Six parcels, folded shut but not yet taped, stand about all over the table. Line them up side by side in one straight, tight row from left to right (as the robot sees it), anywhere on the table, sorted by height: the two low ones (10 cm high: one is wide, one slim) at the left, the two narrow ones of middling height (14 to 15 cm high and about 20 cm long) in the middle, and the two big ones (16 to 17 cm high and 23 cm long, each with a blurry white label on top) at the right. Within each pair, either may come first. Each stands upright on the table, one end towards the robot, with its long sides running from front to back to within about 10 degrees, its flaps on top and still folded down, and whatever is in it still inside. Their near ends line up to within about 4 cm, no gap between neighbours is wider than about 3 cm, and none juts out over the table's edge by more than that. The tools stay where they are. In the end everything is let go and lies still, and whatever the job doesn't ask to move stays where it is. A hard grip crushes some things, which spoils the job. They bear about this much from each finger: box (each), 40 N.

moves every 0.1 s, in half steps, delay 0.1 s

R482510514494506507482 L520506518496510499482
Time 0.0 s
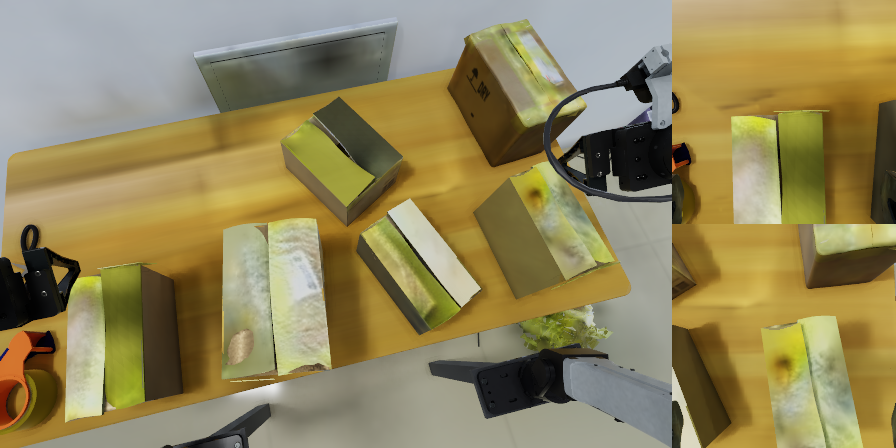C570 R579605311491588547598499522098 L408606270488589545597502522098

R465520530488512513482 L542514537495518496482
R449526540482516520492 L558518552493526496492
R446522545483520522500 L561514555495526496500
R441512546489522526500 L561506557497526495500
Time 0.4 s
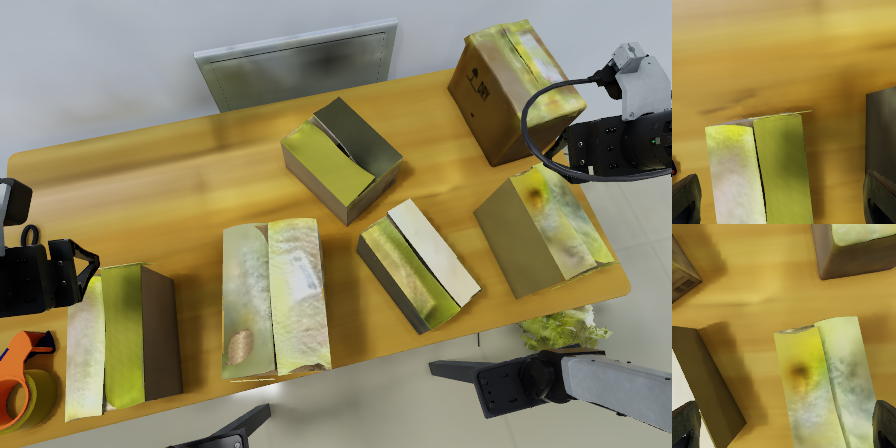C570 R575610315488591539598505518081 L414610275495591540599500512081

R438508545490524526500 L560502559499524496500
R435508546490524528500 L564502560501526496500
R433510546488524528500 L568504561500526494500
R433510546488524528500 L568504561500526494500
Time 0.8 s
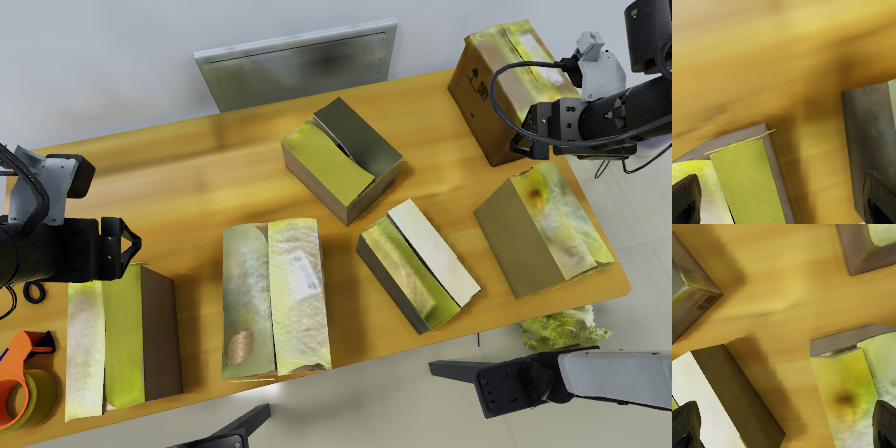C570 R567616322483593532599516506081 L424614284502593536600499497081

R431510545488522528500 L569504559500526492500
R431510545488522528500 L571506557500528492500
R431510545486522529500 L574506556500528492500
R429512544486522529500 L575508557502530492500
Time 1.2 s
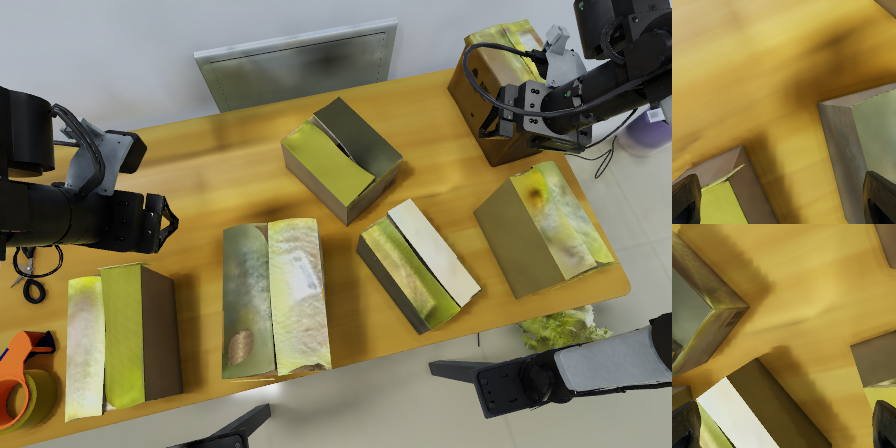C570 R558621328476594525596526492081 L433617293508595532599497485081

R429512546486522529500 L576510555500530492500
R427512544486522527500 L577512553502532492500
R427512544486522527500 L578512553502532492500
R428512542486522529500 L580516549503532490500
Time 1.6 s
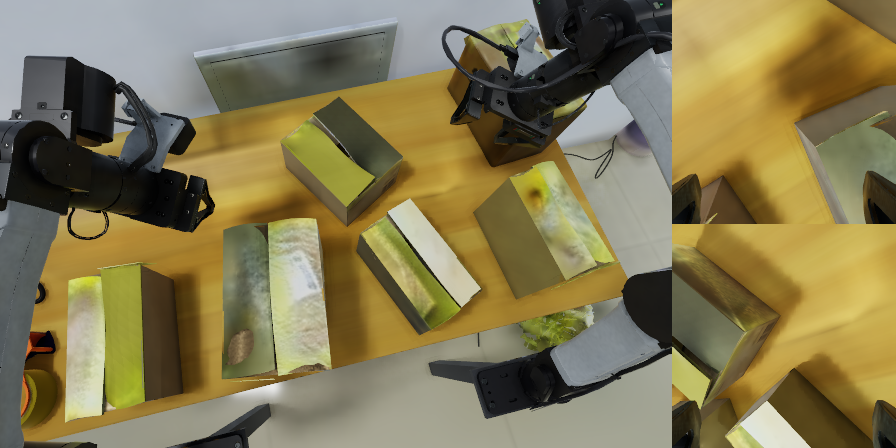C570 R549626335469593519591535479081 L443622302514595527596494472081

R428514542486522529500 L580516549505532491500
R428514542484522529500 L580520548505530489500
R426514541484520529500 L580520548505532489500
R426514541484520529500 L581524546505532489500
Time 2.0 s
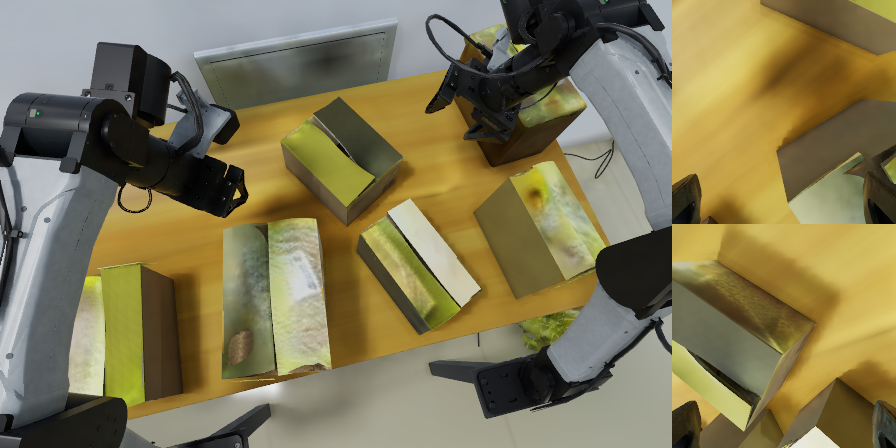C570 R541631342460590515583543465081 L454627309520595524591491459081

R426514541484520529500 L581526546508532488500
R426514541484520529500 L580530541508532488500
R428516542484520529500 L578530539508532488500
R431514539482518526500 L575530536508530488500
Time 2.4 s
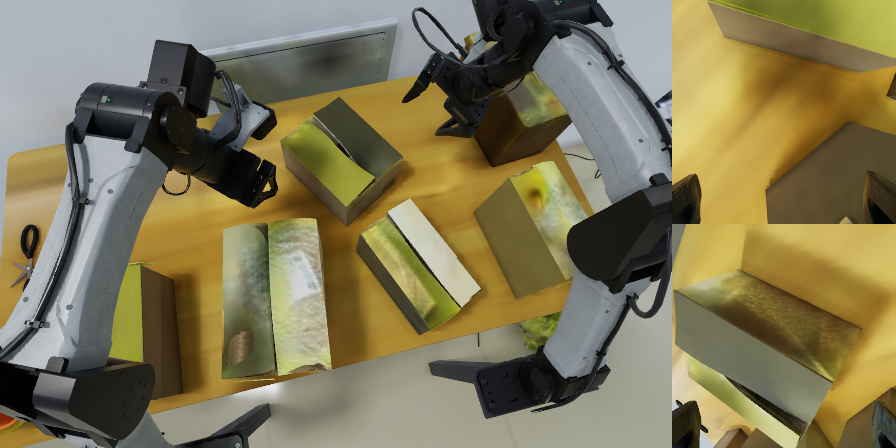C570 R531636349452587513574548452081 L464634316527594522584488447081

R439510533483516524500 L566528531505528489500
R445504526488512521500 L557522526505524489500
R458496517493508517500 L543508518505518491500
R463494514494506515500 L539504515505516491500
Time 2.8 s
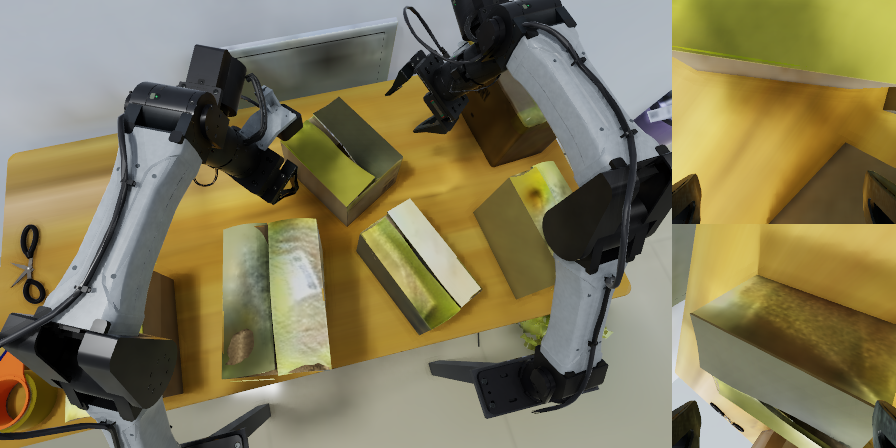C570 R524641355445583510564550441081 L472641321532593518577486438081

R465494515496504513500 L537502515507516491500
R464498517497504512500 L538506513505516491500
R465500513497502512500 L536508512504516493500
R467498514497502512500 L536506512502514492500
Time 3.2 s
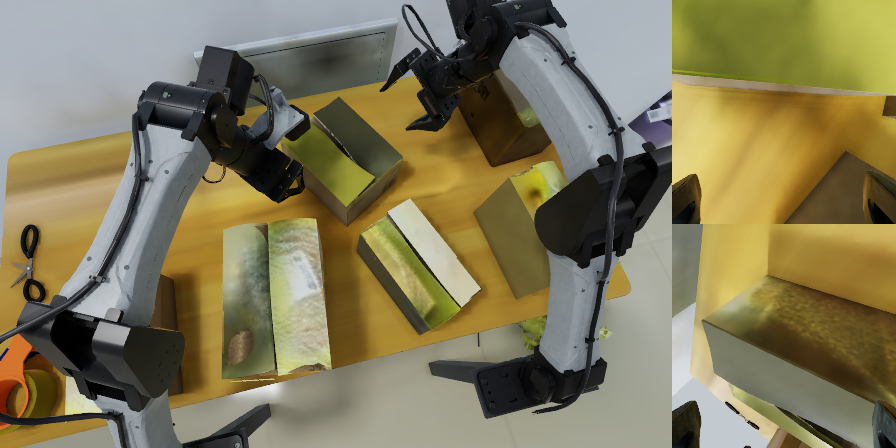C570 R522641357442581510560550438081 L474643322534592518575485435081

R470496512497502510500 L534504512504514493500
R470496512497502510500 L535504510502514492500
R470496510497500510500 L531504507502512492500
R474496505498500508500 L527500506502510492500
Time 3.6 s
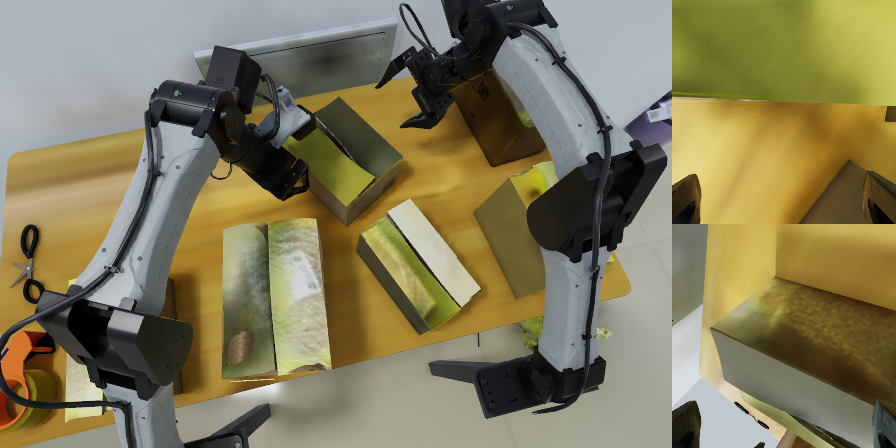C570 R520642359440580510557551435081 L476645324535592517572485433081

R479496500498498506500 L524498503502510492500
R480494498 L524494503502508492500
R482494499501498504500 L522494502504508495500
R482494497 L522494502504508495500
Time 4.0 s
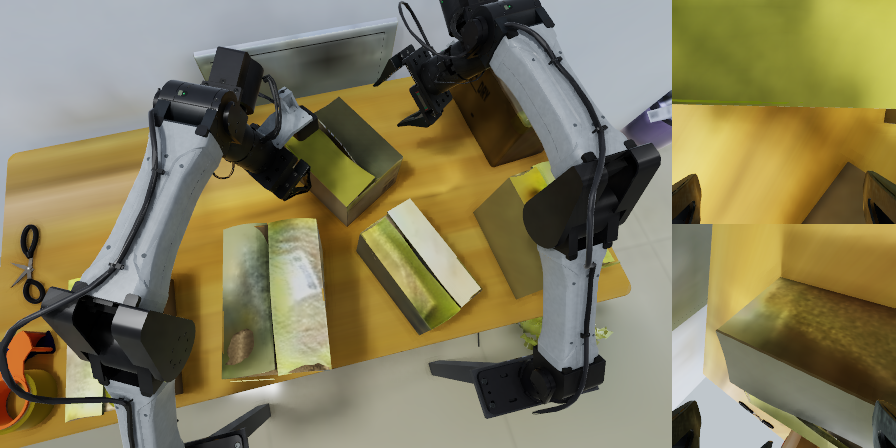C570 R520642360440579510556551435081 L476645324536592516571484432081

R482496497 L522494502502506494500
R484496498 L518496501502506494500
R491496502 L511498499
R497498503 L504500499
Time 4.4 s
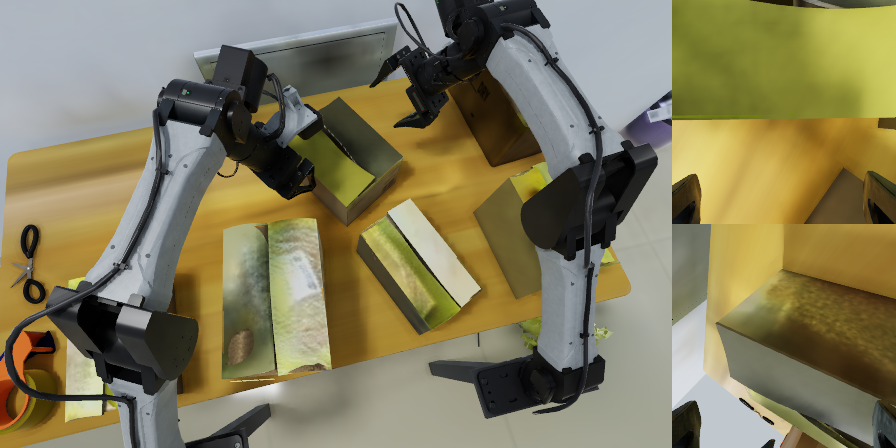C570 R518642359439578509556551435081 L479645324538591516569484430081

hold
hold
hold
hold
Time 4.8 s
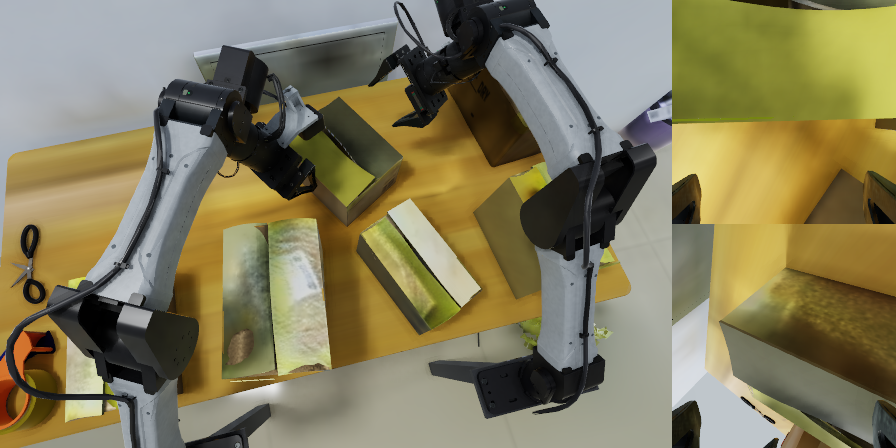C570 R517642359438578509556552435081 L479645324539591516569483429081

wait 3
R514484487508502494500 L497486495508494500500
R527468477513506489500 L494472490516488500500
R541494474511504482500 L476480495516484500500
R543506487516502482500 L457474511518480501500
R538516496513502483500 L451478517515482500500
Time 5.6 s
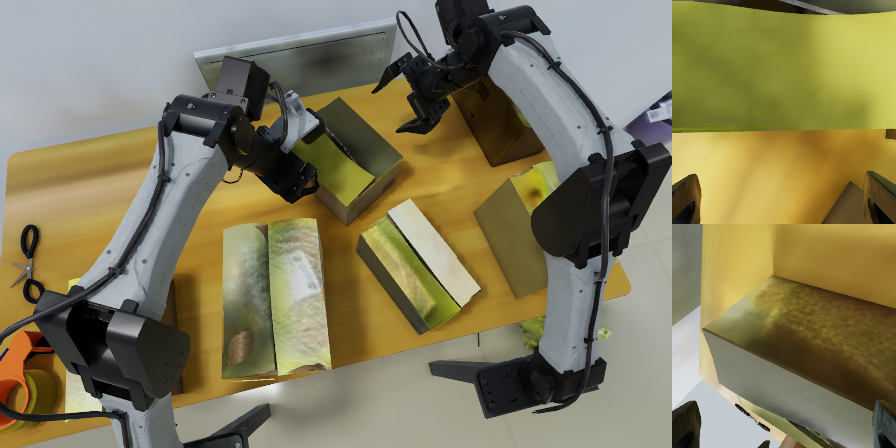C570 R519644358441580512557551436081 L480646326540589523570487429081

R533546495506500487500 L460512503501488502500
R526558497504498493500 L471534492495492503500
R521548493 L484534489495496503500
R504540493496496499500 L496540486493500502500
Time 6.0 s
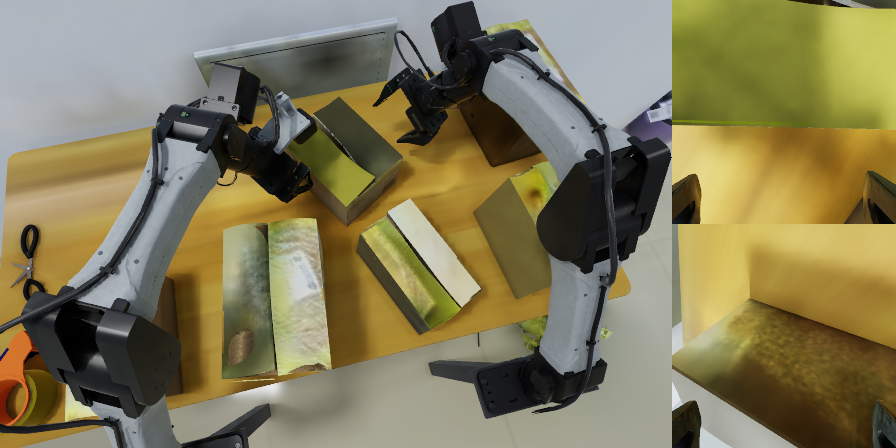C570 R521654357444582512559550437081 L476650327539589525572488432081

R491540495491494502500 L506544487491502502500
R475550501486490506500 L517558484487506503500
R467564505481490507500 L526572480482508503500
R464542488488492507500 L535558495487506503500
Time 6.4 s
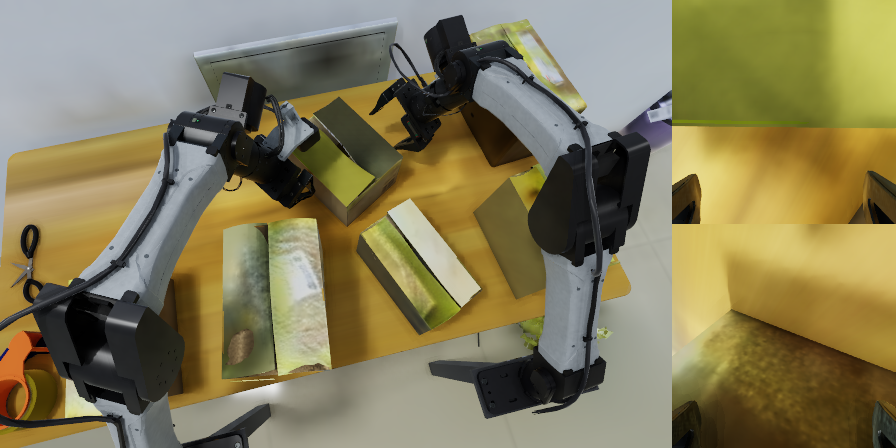C570 R519662358442581507559548435081 L478656326539590521571486431081

R458512472496492505500 L535530514494504500500
R460488466501494504500 L530502525
R468488460 L523490527
R477476473497502503500 L500492516503500503500
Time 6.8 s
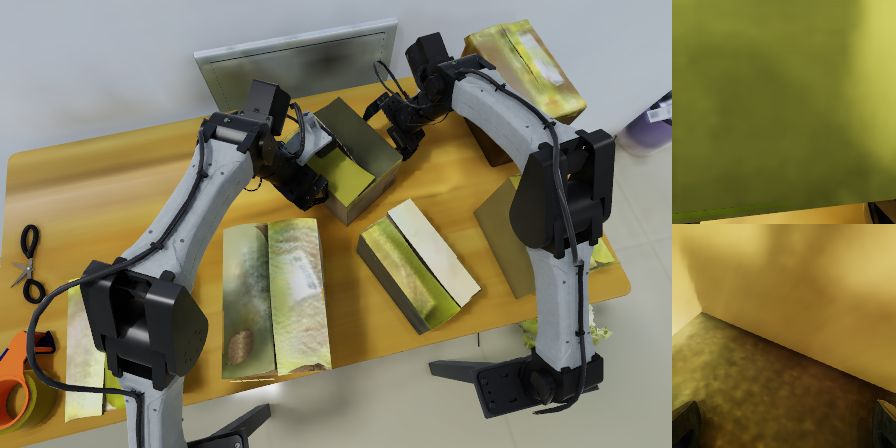C570 R513669356441580502560546435081 L483662327538591515568483429081

R473470472497502503500 L487490517509504505500
R450468469495506509500 L461490520518512511500
R433468466492508512500 L435488523526520518500
R420468459490512514500 L416486524532526519500
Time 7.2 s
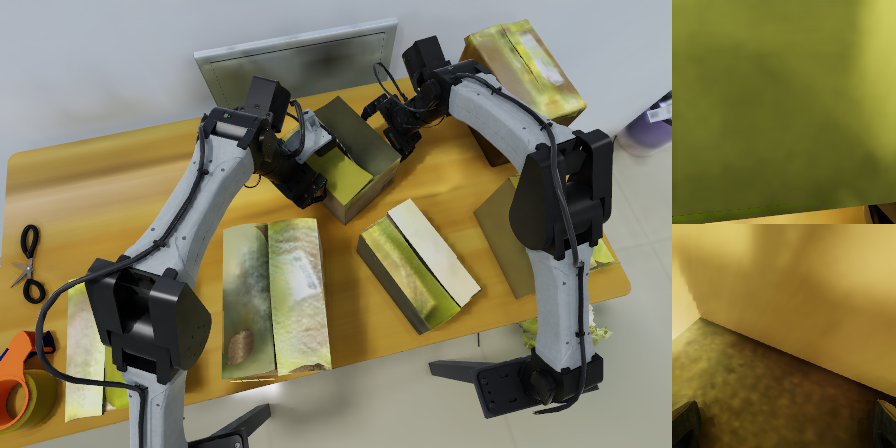C570 R511670357440580505556547432081 L481663328536592516567487427081

R412466452488514513500 L410482518535530522500
R410466450491518510500 L408472516540532522500
R414464451492522508500 L415464515542534522500
R416464451493524504500 L419464515542536520500
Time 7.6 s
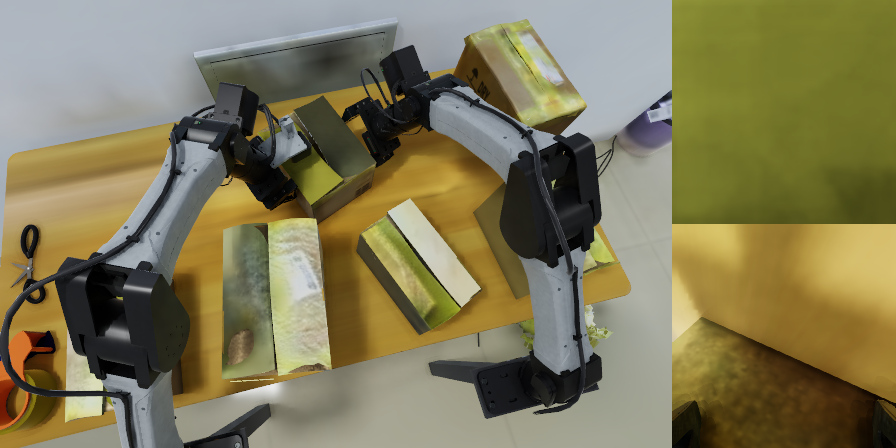C570 R500671356437577510547548426081 L467667332529593524558503419081

R417462454495524505500 L423466514543536518500
R417462456495526505500 L425468514541538516500
R417462454495526505500 L428470511538538513500
R417462456497526503500 L433468510529540508500
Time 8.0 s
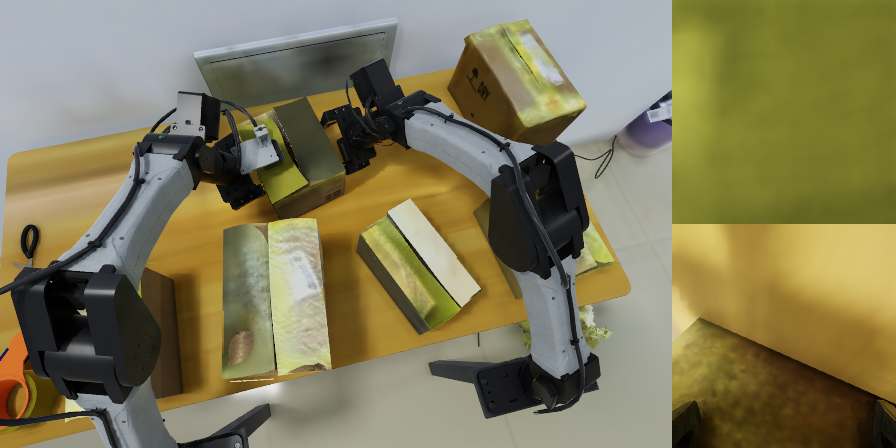C570 R489671353439577518536547419081 L452668335524590537544524414081

R416464458499528504500 L436464507518540501500
R431466466501524504500 L454462508513536497500
R444466476501522502500 L472464517514532494500
R468468487501514502500 L501480513510526493500
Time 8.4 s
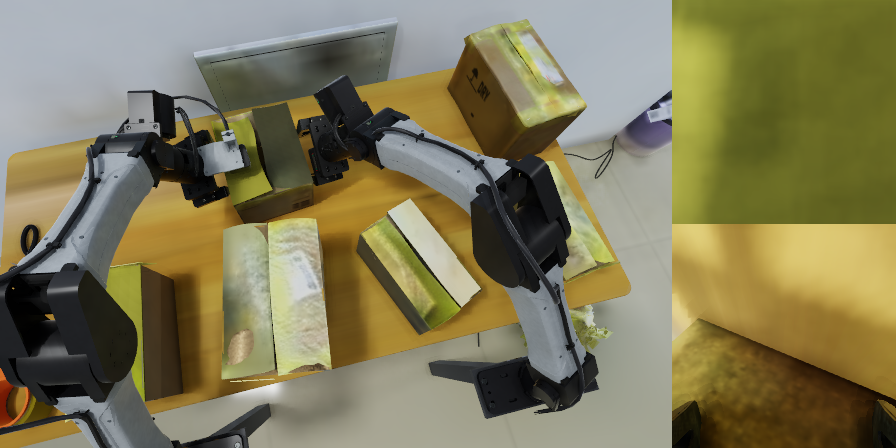C570 R477670347443578525524545414081 L437665337526588539529532410081

R479468492503506503500 L512488508507518491500
R497470495 L504488499504512493500
R513470499 L491488493504510493500
R527464501 L476484489504508493500
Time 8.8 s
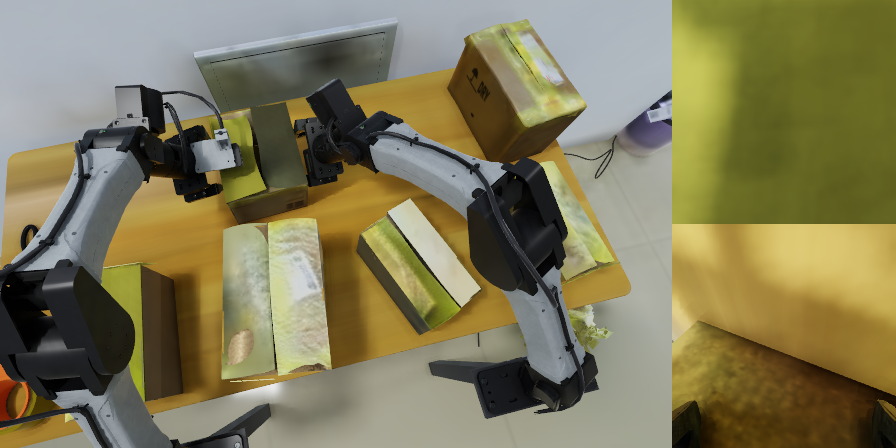C570 R476670347444578527521545413081 L436665338528587539524533409081

R543460504 L462480487502504492500
R541436501504492495500 L461470477496488491500
R539410509502490486500 L458460472492472492500
R531386507505484483487 L463450463490460491509
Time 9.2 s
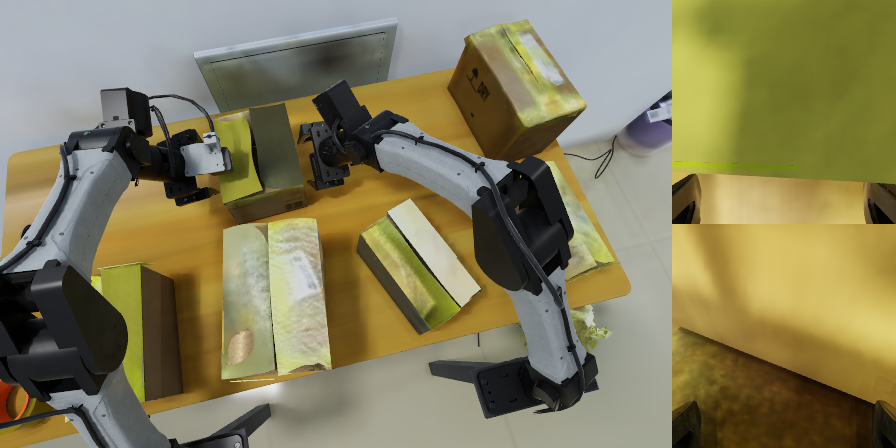C570 R481671345447582521525538411081 L433665335532588537525530408081

R518376511513480485487 L464438457489450489509
R525406492510476480494 L460434451486446490505
R529432485508476473500 L454438450486442490500
R532456467510474472500 L454448450484442491500
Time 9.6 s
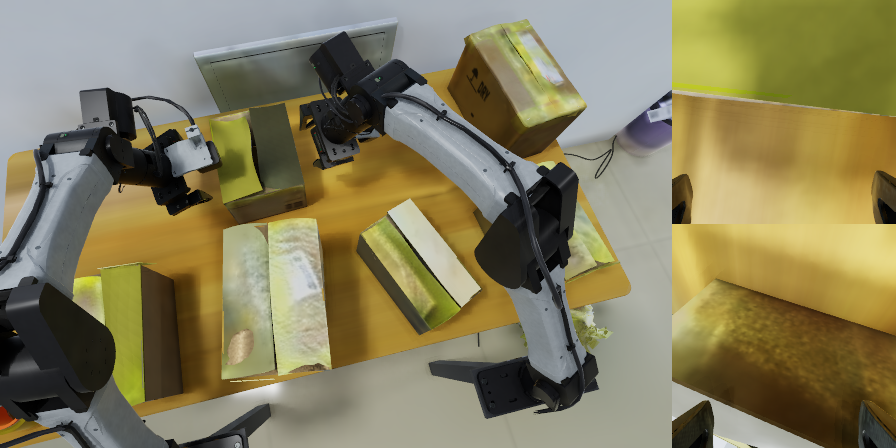C570 R484651342453587514537534413069 L429659330530589536543521412090

R534466460516472473500 L454454448482440491500
R535468441520470474500 L454454448482440491500
R540454426522470475500 L455454446482440491500
R545438421526470480500 L454452448484440491500
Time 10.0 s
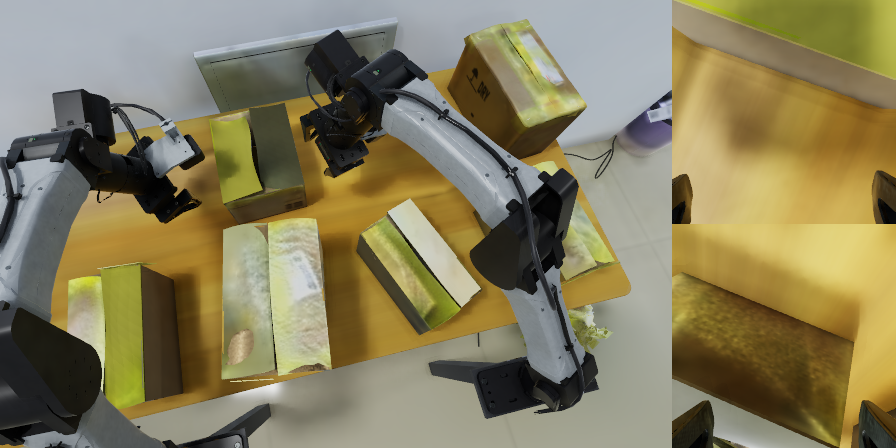C570 R488651335463592509552529420069 L425654323525591533565509424090

R550434427530472483500 L454452448483440493500
R555446430529472485500 L455454446483440493500
R557460431528472483500 L454456448485440494500
R559466429526470482500 L456452450487440494500
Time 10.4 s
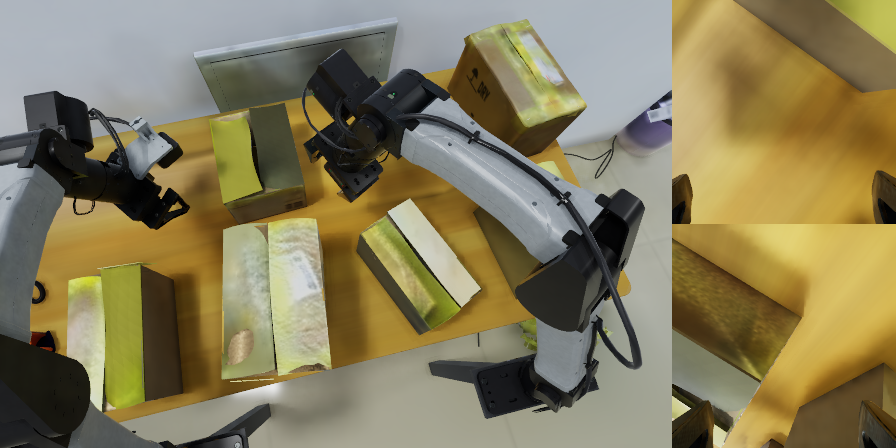C570 R493644322467594512565532431069 L420649316522593529582498443090

R559468429526470480500 L457452446485440494500
R563466431528468483500 L457454446485440494500
R563466432528468483500 L456452450487440494500
R566468435528468481500 L455448454491440495500
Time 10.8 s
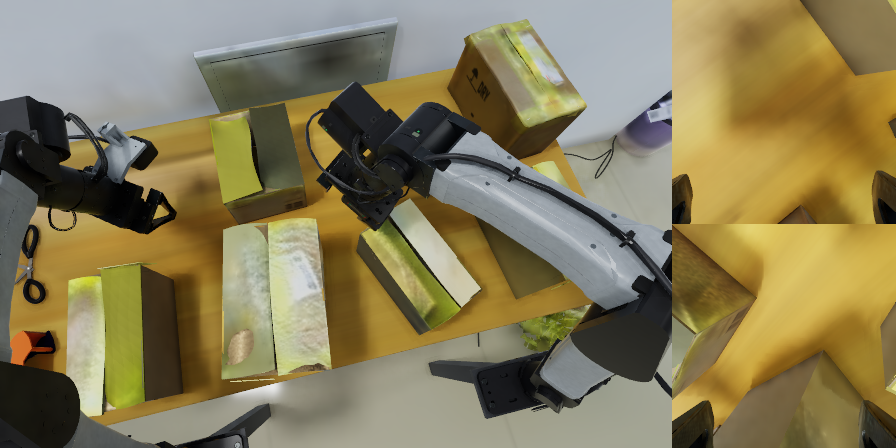C570 R500641309472595515577532445069 L416646308520595523593489466090

R567472438528466481500 L457444455493442496500
R572478437526464480500 L457444453492442498500
R574478438527464478500 L457444453492440498500
R574480438525464478500 L457448453492440498500
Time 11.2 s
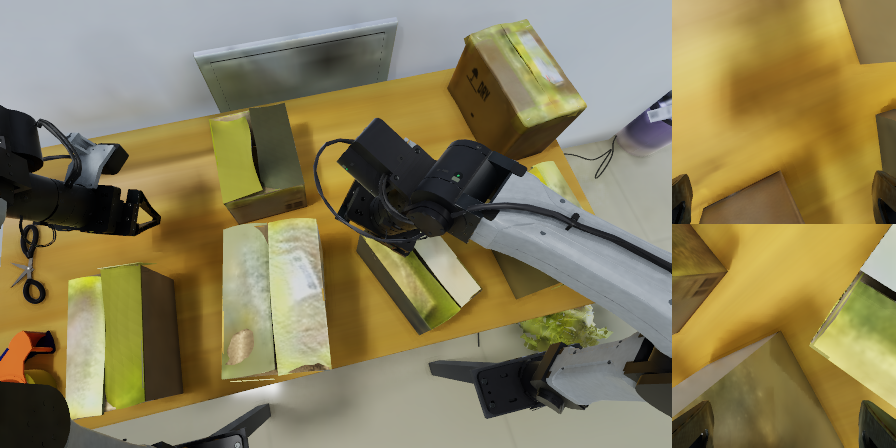C570 R508638297474595519587531463069 L412642301519596519598482492090

R578484439525462476500 L458448451492440498500
R581488442525462476500 L460450451492440500500
R583490442525460476500 L460452449492440500500
R582494444525460476500 L460454449492440500500
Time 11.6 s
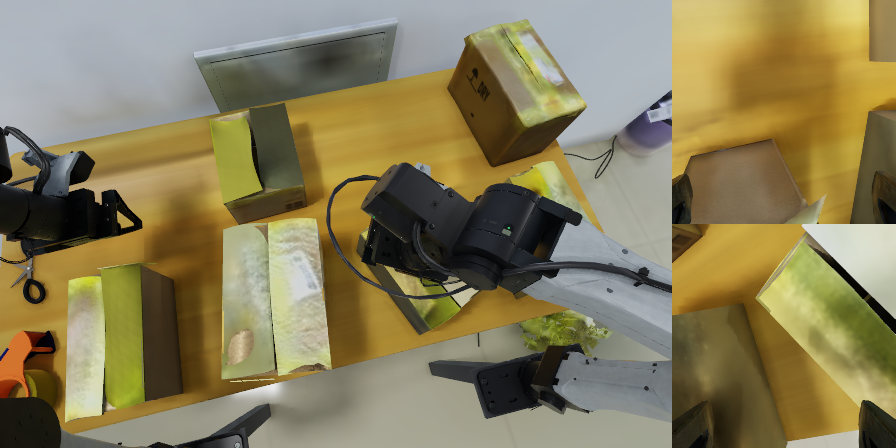C570 R517635286478595523595526483069 L408638294519597516596478519090

R584496447525458478500 L461456447492440500500
R585504449525458478500 L463460446492442500500
R586508452525456478500 L464462444492442500500
R584516453525454478500 L464464444492442500500
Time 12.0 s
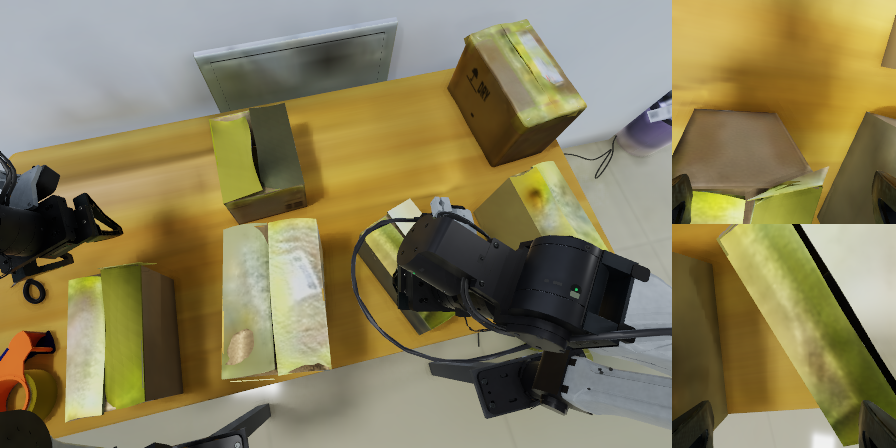C570 R527635275480594526598519507069 L404635287519597513586477545090

R583522457527454478500 L466470443490440499500
R579530464526456480500 L470476444490444499500
R570530474524460482500 L475480447492450500500
R561530482521466483500 L479486450492456500500
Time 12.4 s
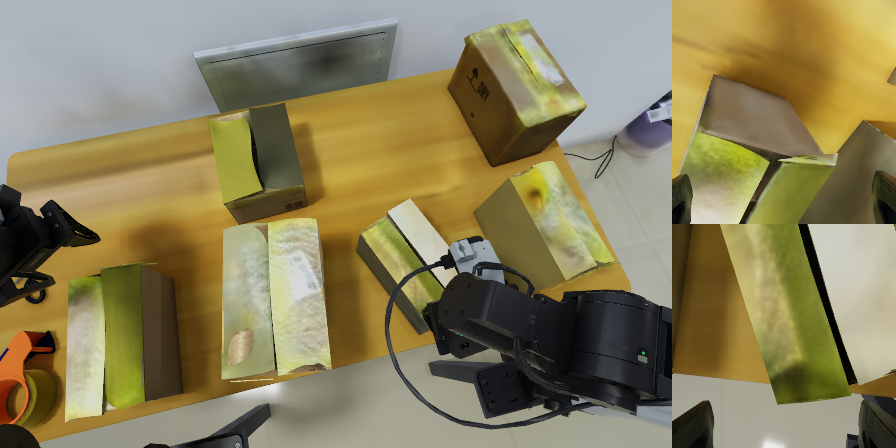C570 R537638266478593529594512531069 L399632281519597513571477566090

R545522494516478486500 L487490459491468502500
R540522497516482488500 L490494462491472502500
R538522498514484487500 L489494464493474502500
R538522496513484489500 L488494461493476502500
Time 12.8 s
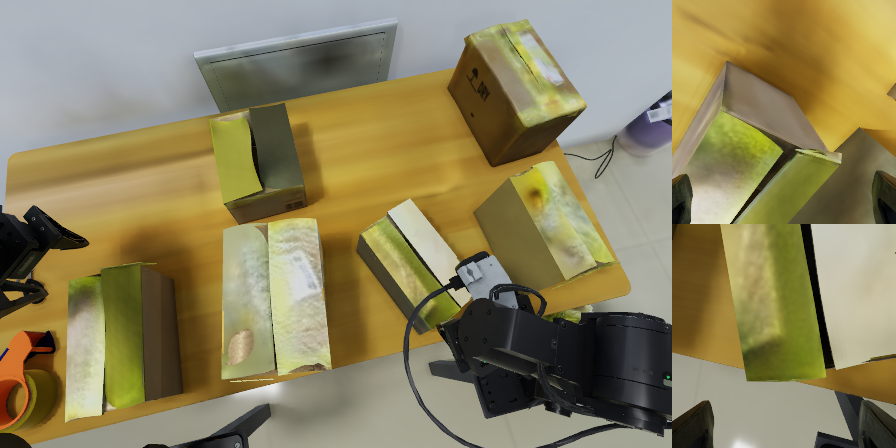C570 R542641263477592531589507545069 L398631278519597512561478577090

R535520500513486489500 L489494464493478502500
R534520499513486491500 L491494464493480502500
R533520501513488491500 L491494464495480503500
R533518501513488491500 L491494464495480503500
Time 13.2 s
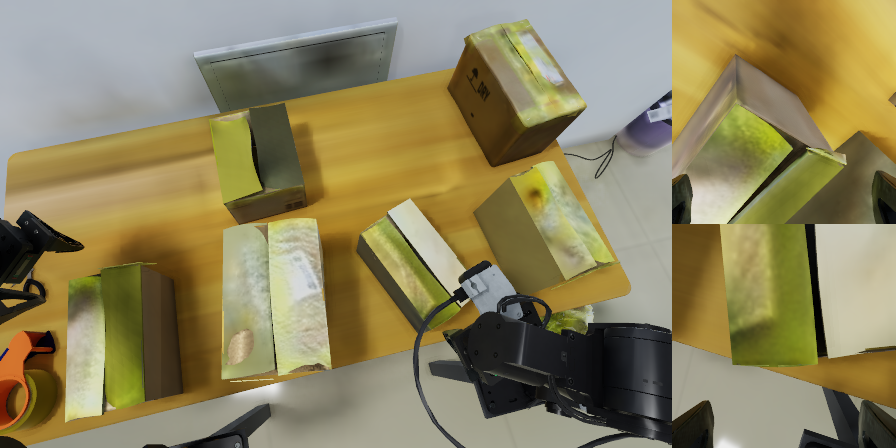C570 R544643261476592532586505550069 L397631277520597512556479580090

R531518502513490491500 L493492467495480503500
R527516506511492491500 L494492471495484503500
R525512507509496490500 L495494472495488505500
R523510508508498492500 L497494474496490505500
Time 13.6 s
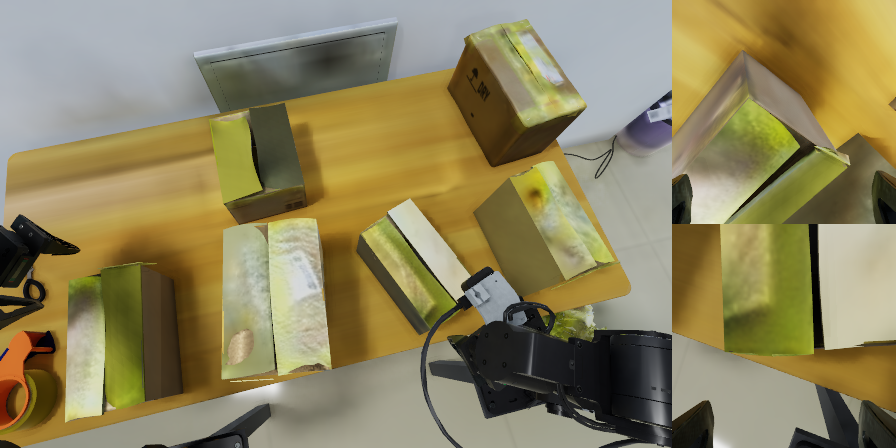C570 R546644260475591532584504555069 L396631275520597512551479583090

R521510508508498492500 L496494476496490505500
R521508508508500494500 L494494476496490505500
R521508508508500494500 L494494476498492506500
R516506509508500494500 L495494480498494506500
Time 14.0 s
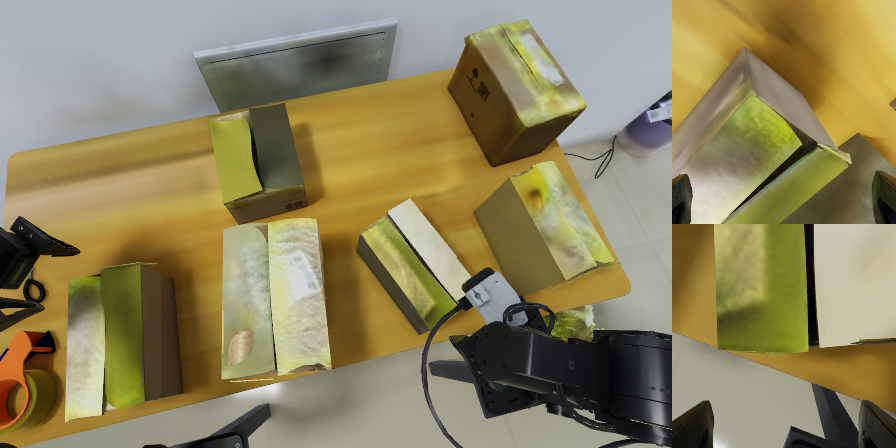C570 R547645260477591533584502555069 L396631274520597511550480584090

R509504507505498497500 L497496489
R505502504 L497500495
L499504498
hold
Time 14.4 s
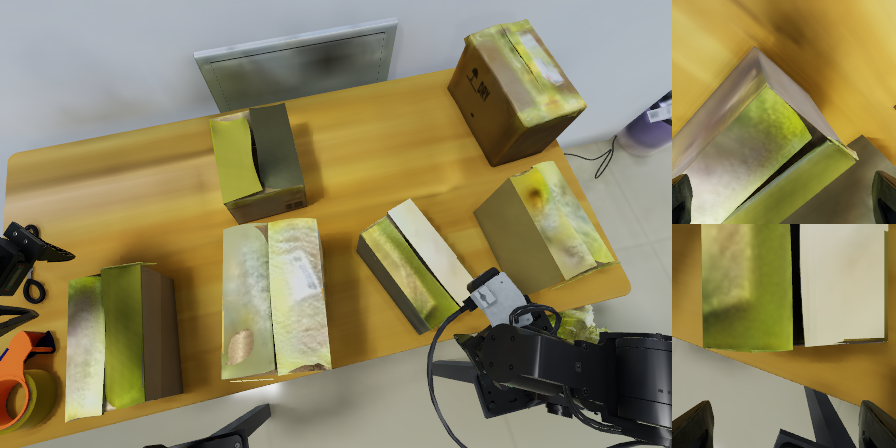C570 R548645261477591535583500556069 L396630272517598511548481585090

hold
hold
hold
R502514484491500495500 L492502485497486495500
R507528469483500493500 L485508471494472490500
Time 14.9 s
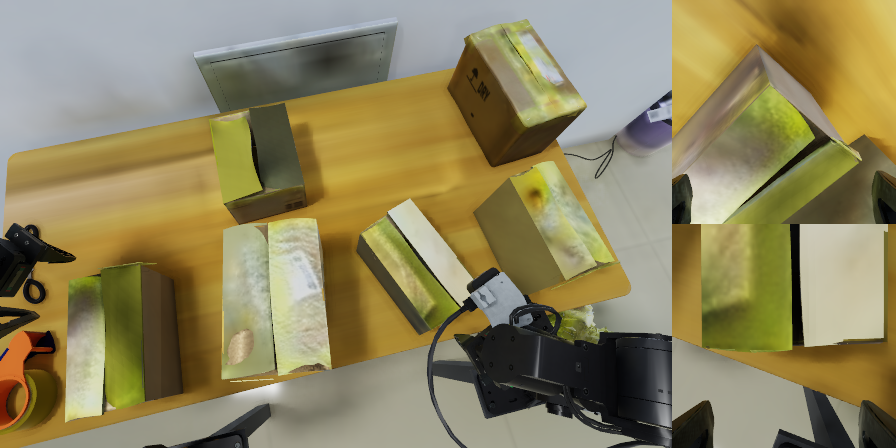C570 R549645261477591535583499556069 L396631272518598511548482586090

R500546477486500492500 L480510461493460488500
R489556487491502495500 L484510460494456486500
R486560506501502504500 L488510461494454484500
R490558522507502510500 L490510462495454482500
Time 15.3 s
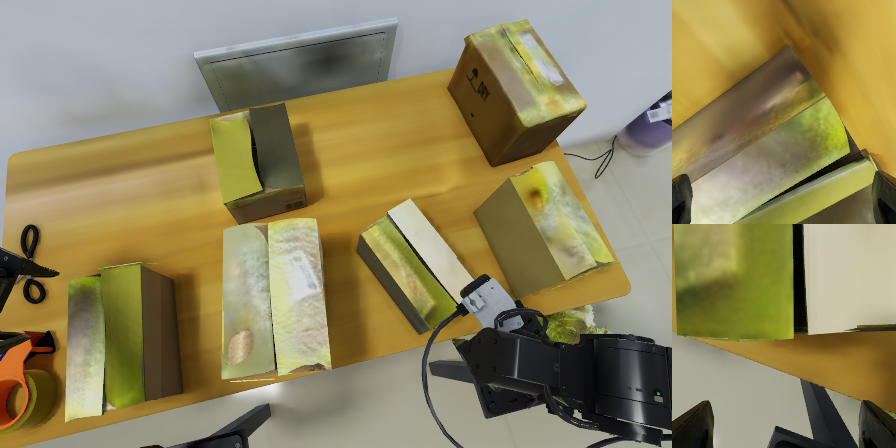C570 R549652260480592533583498556069 L391633265520598510529485595090

R486536534506502508500 L490510462497454482500
R480512542 L491510464497454482500
R467498545502500501500 L496508470496460484500
R461502541499500498500 L498508477498464485500
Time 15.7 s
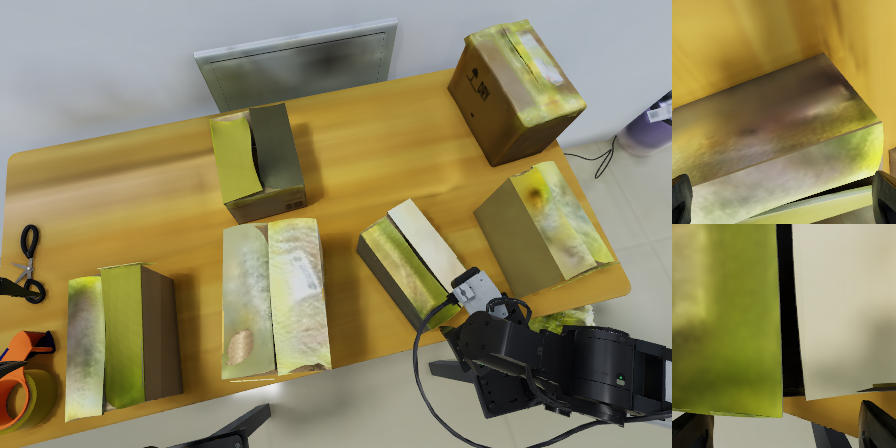C570 R547658266478590537585499553069 L388635257524596511503488599090

R447496547498502501500 L505508483498470485500
R434486558498504506500 L508506486500472485500
R428478565500506508500 L515504492499476487500
R429480567500508508500 L517504492499480487500
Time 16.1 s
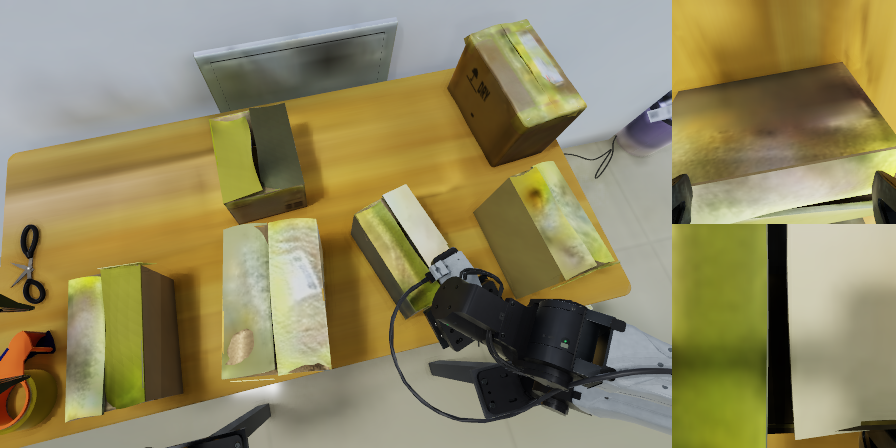C570 R541661274484592537586495550069 L388637253528595512486491599090

R430478570500508508500 L518502497501484490500
R430480572501510511500 L515502498501486490500
R432496570501508511500 L512500501502488492500
R437512568501508511500 L510500503502490492500
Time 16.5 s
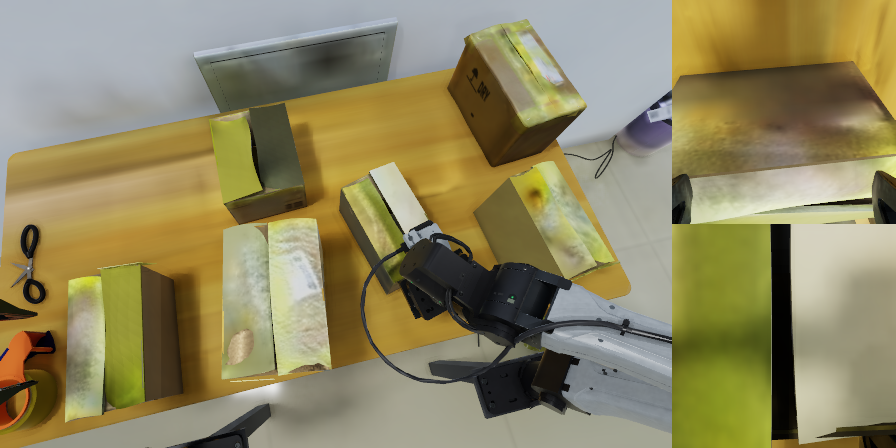C570 R533662285486592538589495545069 L389638251530594513478494597090

R442522565500508508500 L510500503502492494500
R444520567498508506500 L507498504502496494500
R440504574500508508500 L507498506504496495500
R438492580502510509500 L505498505
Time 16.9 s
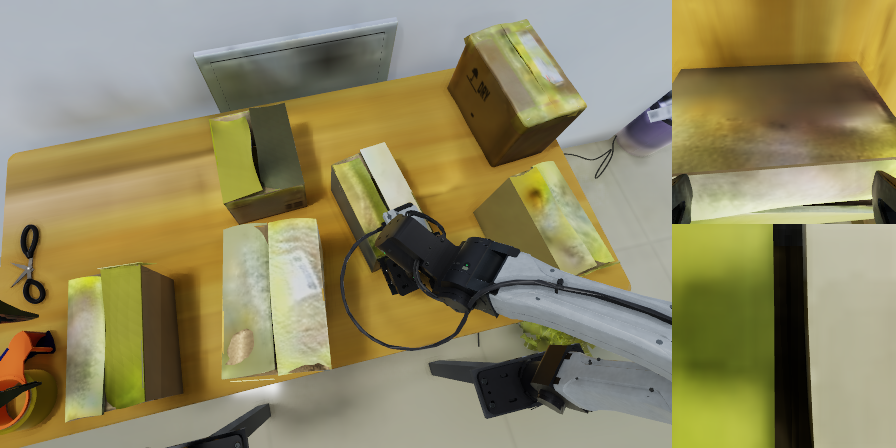C570 R526668294489592538591495540069 L390638250531594513475495597090

R437484584503510511500 L505498505
R438484586503510511500 L505498505
R440486589502510509500 L505498504
R442486588502508509500 L504500501
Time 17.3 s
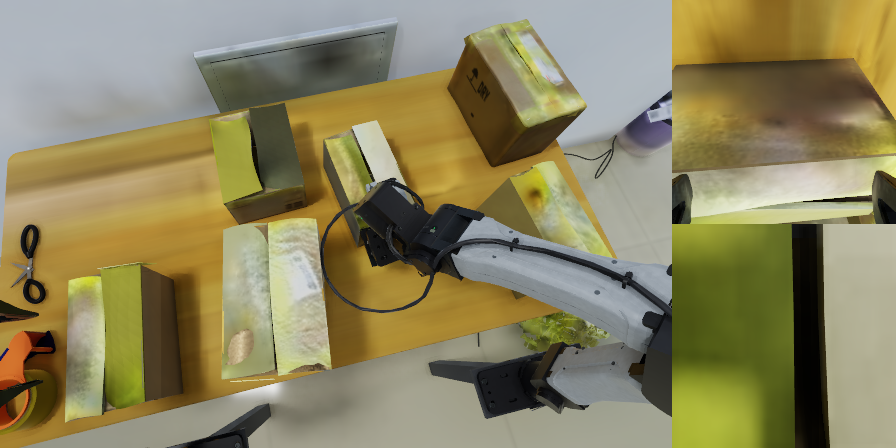C570 R519668306490592539594495535069 L390638251532593515474494596090

R458488561500506508500
R466490555500504506500
R466492553500504506500
R463492558500506506500
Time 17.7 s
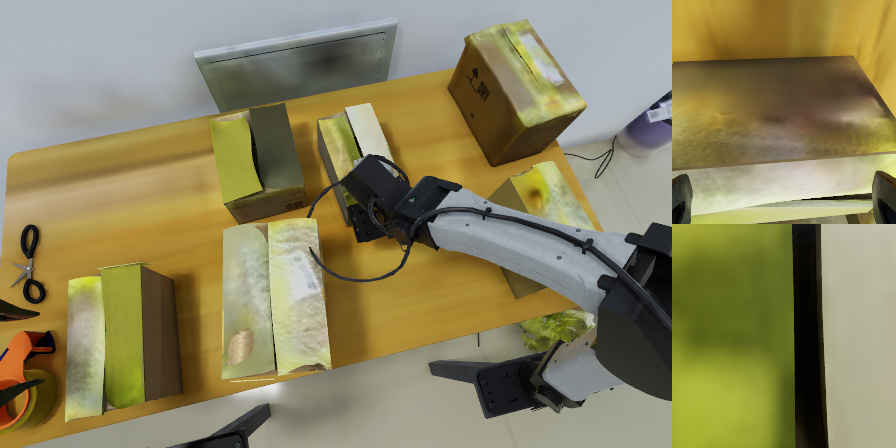C570 R514668316491591540595496531069 L391638251533593515474494596090

R471494544500504506500
R473494538500504506500
R476494535500504506500
R475494537500504506500
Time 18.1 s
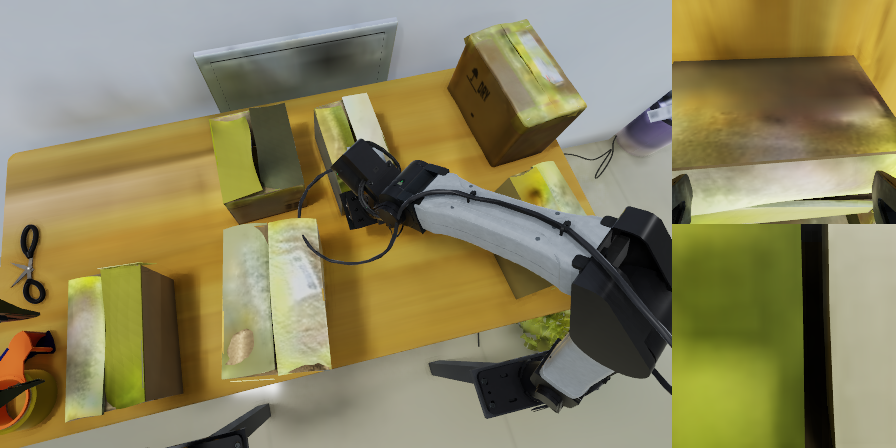C570 R511668321492591540596496529069 L391638251533593515474494596090

R478494533500504506500
R478494533500504506500
R479494531500504506500
R479494531500504506500
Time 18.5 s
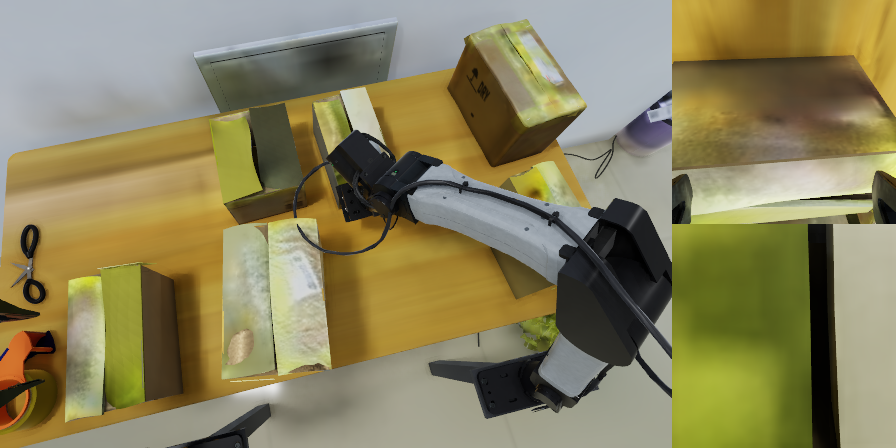C570 R510668325492591540596496528069 L391638251533593515474494596090

R482496528500504506500
R483496522500502506500
R486496519500502506500
R487496517500502506500
